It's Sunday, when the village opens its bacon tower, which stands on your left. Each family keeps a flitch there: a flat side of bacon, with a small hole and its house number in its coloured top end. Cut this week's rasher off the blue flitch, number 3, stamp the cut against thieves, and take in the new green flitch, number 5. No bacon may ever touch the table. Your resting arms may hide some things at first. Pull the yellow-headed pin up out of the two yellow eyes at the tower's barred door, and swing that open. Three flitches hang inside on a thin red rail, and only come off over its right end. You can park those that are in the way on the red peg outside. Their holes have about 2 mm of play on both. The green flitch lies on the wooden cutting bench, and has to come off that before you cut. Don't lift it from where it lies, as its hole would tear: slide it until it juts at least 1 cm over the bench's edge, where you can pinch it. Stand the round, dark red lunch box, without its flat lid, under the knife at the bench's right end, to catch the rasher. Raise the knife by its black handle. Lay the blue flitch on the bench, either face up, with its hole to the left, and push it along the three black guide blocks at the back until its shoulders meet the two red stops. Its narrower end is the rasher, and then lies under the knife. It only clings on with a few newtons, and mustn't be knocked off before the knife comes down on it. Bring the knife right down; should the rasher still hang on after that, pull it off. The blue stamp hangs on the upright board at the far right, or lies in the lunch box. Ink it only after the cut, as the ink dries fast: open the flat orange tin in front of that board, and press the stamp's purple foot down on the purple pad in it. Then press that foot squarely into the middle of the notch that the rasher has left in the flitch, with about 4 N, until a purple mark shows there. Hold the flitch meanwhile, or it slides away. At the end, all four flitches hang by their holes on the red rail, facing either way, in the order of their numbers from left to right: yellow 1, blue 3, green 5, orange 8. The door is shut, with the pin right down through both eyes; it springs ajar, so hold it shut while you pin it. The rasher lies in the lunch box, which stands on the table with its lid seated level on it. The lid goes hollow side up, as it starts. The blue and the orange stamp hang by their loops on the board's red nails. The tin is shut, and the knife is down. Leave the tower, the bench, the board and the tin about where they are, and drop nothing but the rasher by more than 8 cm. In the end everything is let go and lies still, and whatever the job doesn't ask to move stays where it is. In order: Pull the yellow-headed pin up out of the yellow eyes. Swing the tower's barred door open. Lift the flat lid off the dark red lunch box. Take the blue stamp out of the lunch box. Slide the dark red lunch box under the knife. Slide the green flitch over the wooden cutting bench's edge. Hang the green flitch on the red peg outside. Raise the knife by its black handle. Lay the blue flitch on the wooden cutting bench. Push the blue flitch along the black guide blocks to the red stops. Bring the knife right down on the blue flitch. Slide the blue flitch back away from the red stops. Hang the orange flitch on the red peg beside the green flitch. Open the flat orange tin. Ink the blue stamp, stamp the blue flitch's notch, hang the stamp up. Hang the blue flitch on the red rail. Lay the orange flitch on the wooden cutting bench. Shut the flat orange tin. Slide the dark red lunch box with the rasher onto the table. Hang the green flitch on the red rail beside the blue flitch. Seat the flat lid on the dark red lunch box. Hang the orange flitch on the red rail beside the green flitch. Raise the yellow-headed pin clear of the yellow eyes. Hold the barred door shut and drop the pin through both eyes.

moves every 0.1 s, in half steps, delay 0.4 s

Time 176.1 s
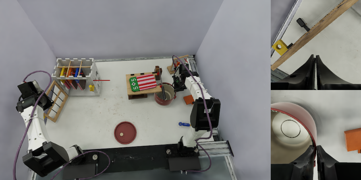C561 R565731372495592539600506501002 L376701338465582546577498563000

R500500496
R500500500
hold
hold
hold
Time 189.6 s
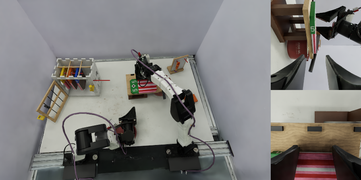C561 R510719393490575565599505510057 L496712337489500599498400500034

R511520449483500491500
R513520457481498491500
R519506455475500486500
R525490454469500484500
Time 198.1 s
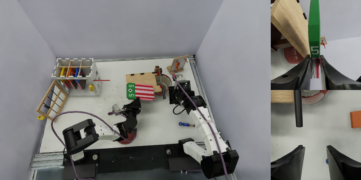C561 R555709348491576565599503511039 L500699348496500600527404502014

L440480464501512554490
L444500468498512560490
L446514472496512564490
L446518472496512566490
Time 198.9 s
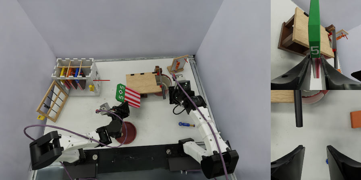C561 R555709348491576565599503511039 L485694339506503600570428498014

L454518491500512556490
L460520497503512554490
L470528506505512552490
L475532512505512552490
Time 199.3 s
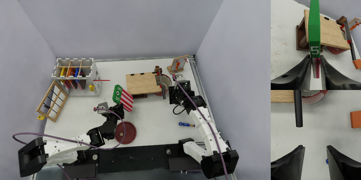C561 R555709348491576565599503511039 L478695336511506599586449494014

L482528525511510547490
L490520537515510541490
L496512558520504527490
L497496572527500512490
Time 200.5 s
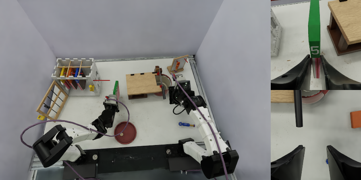C561 R555709348491576565599503511039 L469714356510510599599501490014

L490460525519492487490
L490460525519492489490
L490462523517492489490
L491462521517494489490
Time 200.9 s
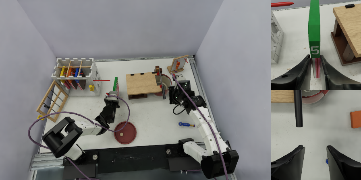C561 R555709348491576565599503511039 L468715363507506600600501493014

L495458518517494487490
L493460516517494489490
L493460516517494489490
L491462517515494489490
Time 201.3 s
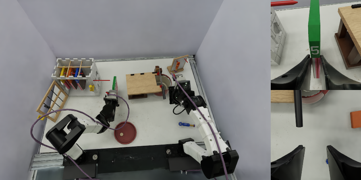C561 R555709348491576565599503511039 L467717366504506600600501496014

L493460514515494489490
L497456510517496489490
L501458508517498489490
L502458506515498489490
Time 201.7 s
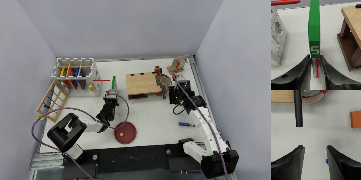C561 R555709348491576565599503511039 L465718368502507600600502498014

L502458506515498489490
L502458506515498489490
L502458506515498489490
L502462506515498491490
L500468504512498493490
L498478502508498495490
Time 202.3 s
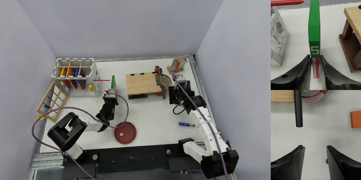C561 R555709348491576565599503511039 L465717368501506600600501499014

L498488500
L498496500
hold
hold
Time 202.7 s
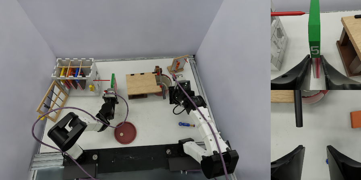C561 R555709348491576565599503511039 L465713369501500600600497499014

hold
hold
hold
hold
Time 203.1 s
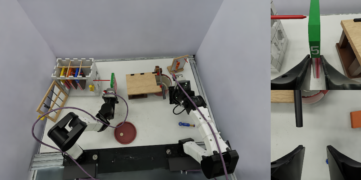C561 R555709348491576565599503511039 L465712369501499600600497499014

R491500517508508503500 L500502496
R482500537514516505500 L498502496498500502490
R459514545512510505500 L501500492
R447524547508504503500 L503498488
R443532540506498500500 L503498486
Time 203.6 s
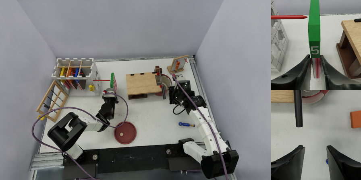C561 R555709348491575565599503511039 L465712369500499600600497500014

R464522528 L501502488
R476518527506500498500 L503510490496502504490
R484514527 L505514490496504506490
R482520527504500496500 L505518490494504506490
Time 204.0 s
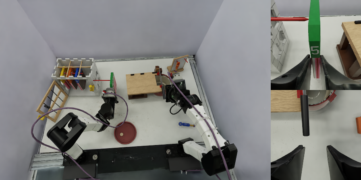C561 R548713353490574567599505509039 L464710369499498600600495501014

R483524521500498496500 L505518490494504506490
R485518515 L505516490494504504490
R491514511 L503514492
R496516506500500496500 L500510494
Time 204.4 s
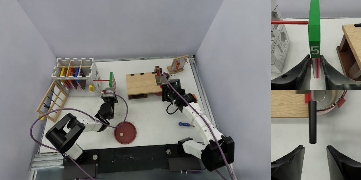C561 R545716356489573567599505510039 L464709369499497600600495501014

R498520504498500496500 L498510496
R498522502496500496500 L498508496
R498520502496500496500 L500506498
R498514502
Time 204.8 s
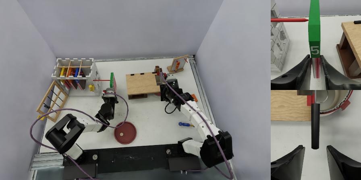C561 R544719357489574567599505511039 L465710368499499600600497501014

R498508504
R498506504
R498504504
R498504502
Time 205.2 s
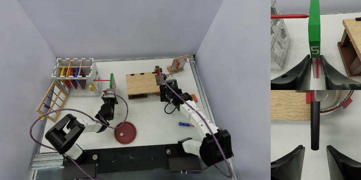C561 R544721357489575565599505511039 L464712368499500600600498501014

hold
hold
hold
hold
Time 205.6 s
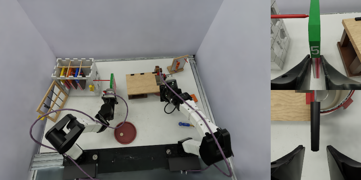C561 R544722357490575565599504511039 L465712368500500600600498500014

hold
hold
hold
R497502512502500500500 L500498500
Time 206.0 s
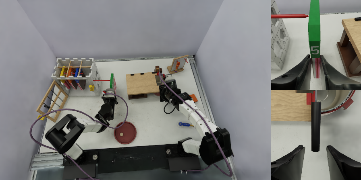C561 R544722357490575565599503511039 L465712368500500600600497500014

R495502522506500502500 L500496498
R494512530506500502500
R494518534506500502500
R498524526502500500500
R503526516498500498500
R505514508498500498461
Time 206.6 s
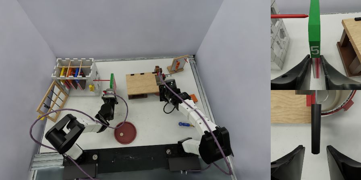C561 R543723359490575566599504511039 L465712368500500600600497500014

R506504506500500500461
R506498506502500500476
R498496504502498502485
R498496504502496502484
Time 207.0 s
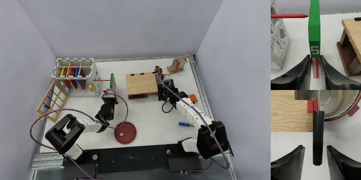C561 R542728361491576565599503511024 L465711368500500600600497500014

R498498504502496502484
R505492490494498500490
R508488474486498497490
R508458476488498497490
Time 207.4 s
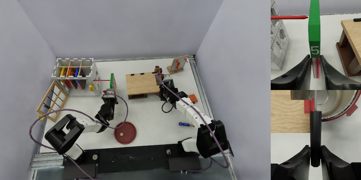C561 R543728361492576565600502509016 L465711368500500600600497500014

R508428476488498497490
R505406482490498497490
R505392488494498498490
R504388500
R501388510500498498490
R499396518502498500490
R498402524
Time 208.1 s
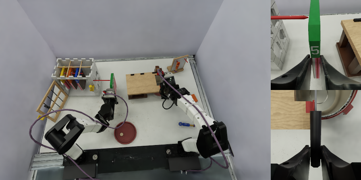C561 R543718360492579561600503509016 L465711368500500600600497500014

R496408534512498503490
R493410542518498503490
R494428536520498503522
R494440532520498503522
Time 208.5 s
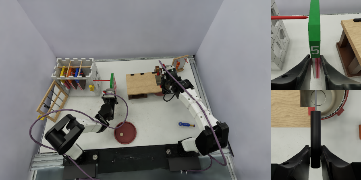C561 R543706362492581559600503509016 L465711368500500600600497500014

R494448530520498503521
R499464516512498501500
R501472508508498501500
R502478504506498500500
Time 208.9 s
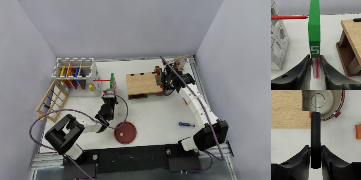C561 R542699365492579561599503510036 L465711368500500600600497500014

R504488500
R510490477494502498500
R515488457488502495500
R516476437488504495500
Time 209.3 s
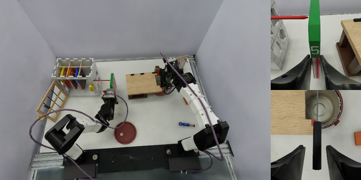C561 R542696368490576565599504511037 L465711368500500600600497500014

R519472427488504495500
R517470425490506495500
R514470435494506498500
R509482446492506497500
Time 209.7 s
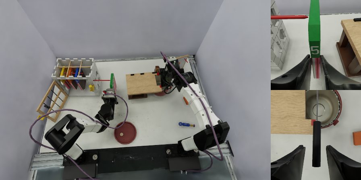C561 R542694366491577563599503511037 L465711368500500600600497500014

R505488458494506500500
R502488466498504500500
R500486470
R498482472502502502500
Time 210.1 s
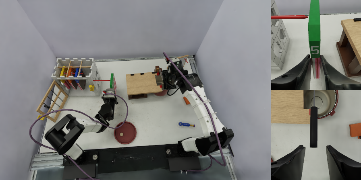C561 R545688358492577563599502511037 L465711368500500600600497500014

R500482474502504502500
R498482476504504502500
R497486478
R499490480
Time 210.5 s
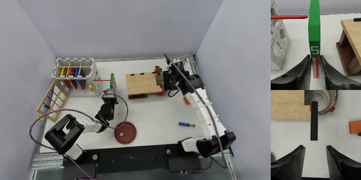C561 R544686356491577564599502511037 L465711368500500600600497500014

R501494484
R503500484
R501502484
R501502484
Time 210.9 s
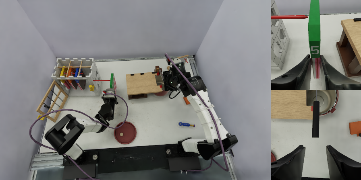C561 R544684355490575566599503512037 L465711368500500600600497500014

R501502484
R503502486
R503500490
R502502494
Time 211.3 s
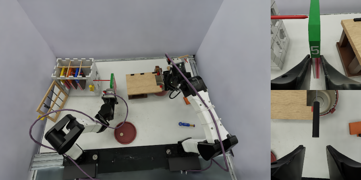C561 R544684355490575566599503512037 L465711368500500600600497500014

hold
hold
hold
hold
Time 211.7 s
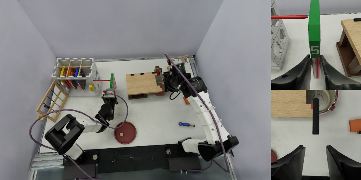C561 R544683353491575565599503510037 L465711368500500600600497500014

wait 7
L502498500
hold
hold
hold
hold
hold
hold
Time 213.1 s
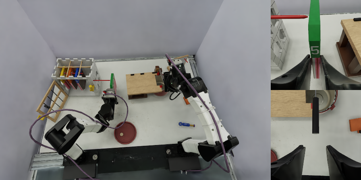C561 R544684353492576565600503509037 L465711367501500600600497499014

hold
L500496500
L500496500
L500494500
L500494500
L500494500
L500496500
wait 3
L498498502
L496498502502498500490
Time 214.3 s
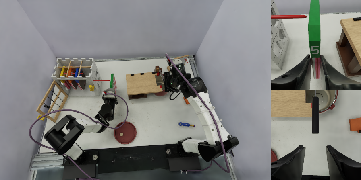C561 R544684353492575565600503509037 L465711367500500600600497500014

L494498504
L490498505502496500490
L486498507
L481498509502494500490
L486498507
L486498507
L488498507
L488498507
L488498507
L488498507
L490498505
L496498504
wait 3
L500504500
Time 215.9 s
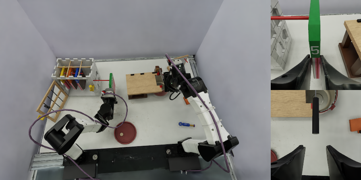C561 R544684353492575565600503509037 L463710368498500600600497502014

L500506500
L500506500
L500506500
L500506500
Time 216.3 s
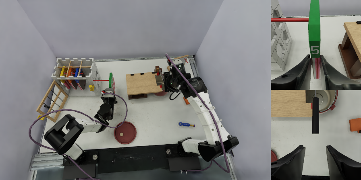C561 R544684353492575565600503509037 L463710368498499600600497502014

L500506500
hold
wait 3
L500498500500502500490
L500496500502504500490
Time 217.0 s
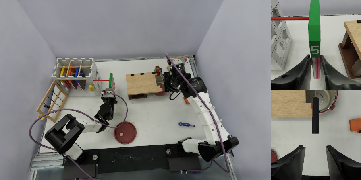C561 R544684353492575565600503509037 L463711368498499600600497502014

L494496500
L488498499502506500490
L484500497502508502490
L480498495502508502490
L476500494502508502490
L468500494500506502490
L460500493
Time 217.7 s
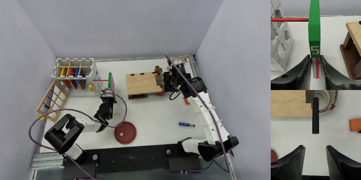C561 R544684353492575565600503509037 L461710369499498600600497501014

L456500493
L454500493
L458500493
L474500492498506502490
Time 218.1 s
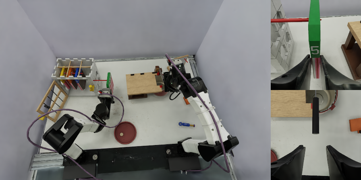C561 R544684353492575565600503509037 L458711369502497600600497498014

L478500493498506502490
L480500493498506500490
L478500493
L480500493
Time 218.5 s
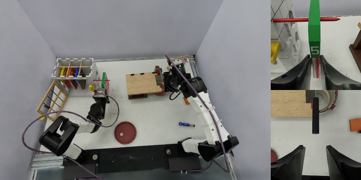C561 R544684353492575565600503509037 L450711369501498600600498499014

L483500491
L483500491498500500490
L480500493498498500490
L482500493498496500490
